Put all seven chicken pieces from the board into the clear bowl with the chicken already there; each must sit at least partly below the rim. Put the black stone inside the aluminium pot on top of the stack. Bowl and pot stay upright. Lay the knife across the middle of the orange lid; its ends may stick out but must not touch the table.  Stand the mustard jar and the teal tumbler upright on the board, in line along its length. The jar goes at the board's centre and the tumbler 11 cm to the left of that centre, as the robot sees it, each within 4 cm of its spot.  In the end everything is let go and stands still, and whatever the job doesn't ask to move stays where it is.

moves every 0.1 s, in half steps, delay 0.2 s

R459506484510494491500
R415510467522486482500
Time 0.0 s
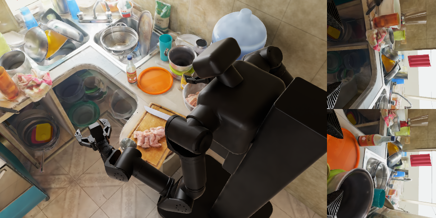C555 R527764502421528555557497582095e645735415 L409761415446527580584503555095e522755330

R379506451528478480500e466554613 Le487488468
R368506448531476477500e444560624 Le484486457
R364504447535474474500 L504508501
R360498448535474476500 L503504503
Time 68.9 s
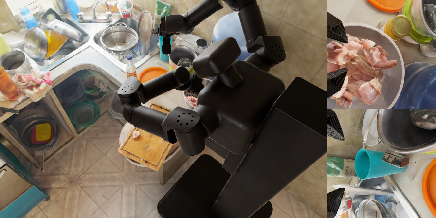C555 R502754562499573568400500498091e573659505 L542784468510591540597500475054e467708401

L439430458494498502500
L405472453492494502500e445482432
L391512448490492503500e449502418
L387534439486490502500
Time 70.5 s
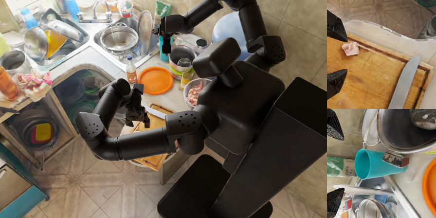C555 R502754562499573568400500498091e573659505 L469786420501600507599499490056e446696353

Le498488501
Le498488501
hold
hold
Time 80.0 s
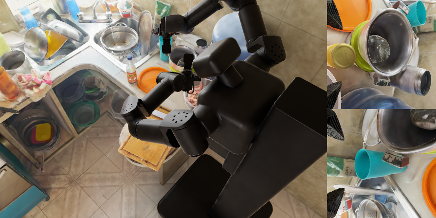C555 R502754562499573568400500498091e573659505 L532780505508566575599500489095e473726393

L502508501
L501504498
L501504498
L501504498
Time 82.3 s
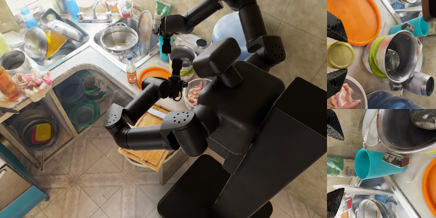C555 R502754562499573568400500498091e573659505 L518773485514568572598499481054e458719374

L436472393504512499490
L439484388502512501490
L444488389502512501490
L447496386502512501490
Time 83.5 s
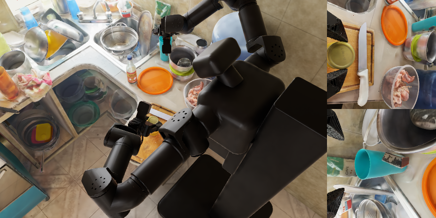C555 R502754562499573568400500498091e573659505 L488774424533567567590500456054e463690304

L502502501
hold
hold
L501498502502502499532
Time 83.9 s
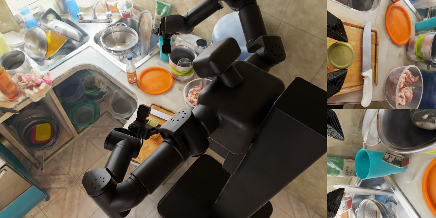C555 R502754562499573568400500498091e573659505 L488778423533567567590500456054e463691305

L501498502502502499532
L501498502500500500528
L500502500498500501514
L494480485
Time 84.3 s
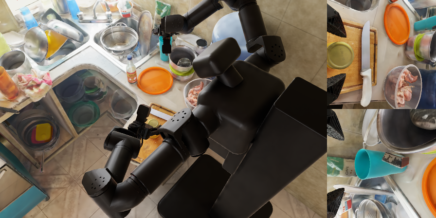C555 R502754562499573568400500498091e573659505 L488777423533566567590500455071e463691305

L483462467
L462442444
L454428429
L436448416499488504500
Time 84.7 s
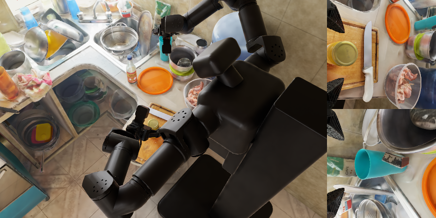C555 R502754562499573568400500498091e573659505 L487773418535567566589499455085e467686300

L425474406497480505500
L422500394494474502500
L420512393494472502500e556436483
R500520508502500499500 L422518392492472500500e544444493
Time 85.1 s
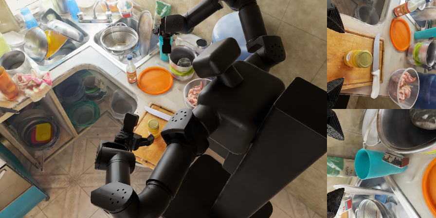C555 R502754562499573568400500498091e573660505 L475763401528567569593500463085e481671290

R500540515504502501500 L423520390492472500500
R502554516 L434514406494476500500
R502560516503500497500 L443512418494478500500
R503552518 L463508448496486501500
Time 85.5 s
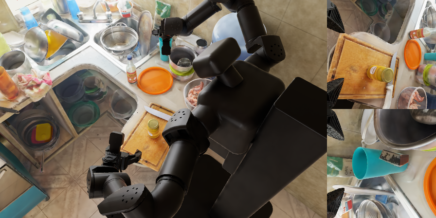C555 R502758564499572570400499499091e571663505 L459765381514569571598500480085e491661287

R504550514 L479506468498492501500
R503542512 L489502482
R503538510 L487502481498496501500
R502522506 L491502488
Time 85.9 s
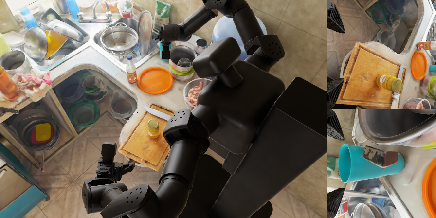C555 R502767567499571571400500499091e568669505 L453766372508571570599500488085e494659286

R501508502 L496502493
L499502496
L499502496
L499502496
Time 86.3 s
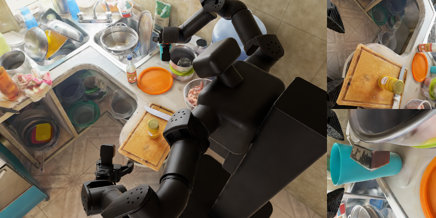C555 R502771568500571571400500499091e567672505 L452766370507571570599501490085e494659286

L499502496
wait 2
R500500500500500500460
R500498500500500500460
R500500500500500500460
R500500500500500500460
R500476500500500500460
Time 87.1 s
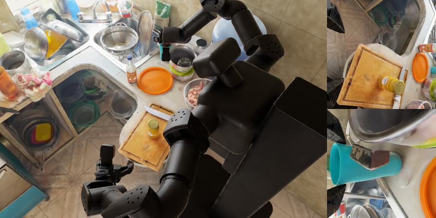C555 R502771568500571571400500499079e567672505 L452766370507571570600501490085e494659286

R499450498500500500460
R481436468
R463436437
R440462400
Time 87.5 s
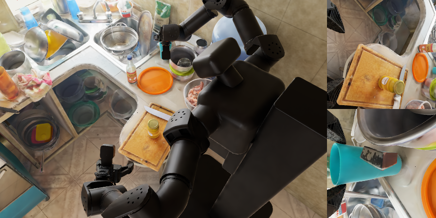C555 R502768567500571570400501499079e568669505 L451766370507571570600501490085e494659286

R432480385
R433494373500490500490
R436494374500486500490e456506474
R438490376500478500490e468504480
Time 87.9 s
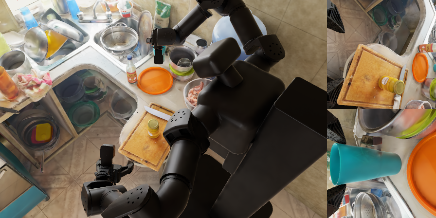C555 R491759547499570571400500499079e560664500 L451766370507571570600501490085e494659286

R438490374498470501490
R440486375498462501490
R439478378500456500490
R441474379500450500490
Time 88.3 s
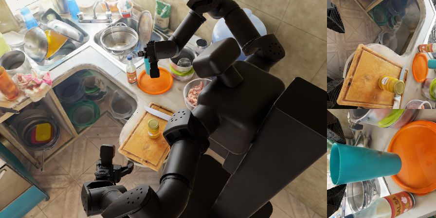C555 R478757522487571570402500481079e553664496 L451766370507571570600501490085e494659286

R439472378501446502490e501488498
R442472381501444502490e504494501
R448480381498446501490
R446476382500446500490
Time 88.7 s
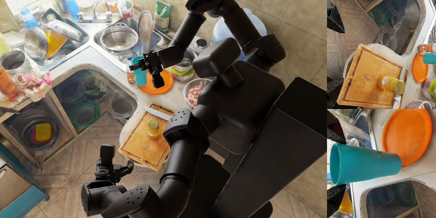C555 R467753500465570562413500450079e551660493 L451766370507571570600501490085e494659286

R441470379502446501490
R441470379501446502490e492502494
R444472380500444500490e491512498
R454482380498446501490
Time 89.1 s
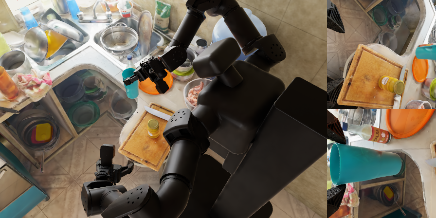C555 R454748471441571540444500417079e549657490 L451766370507571570600501490085e494659286

R461484376501446502490
R483492374501442502490
R500498376501442502490e492516500
R531514382502444499490e499530513
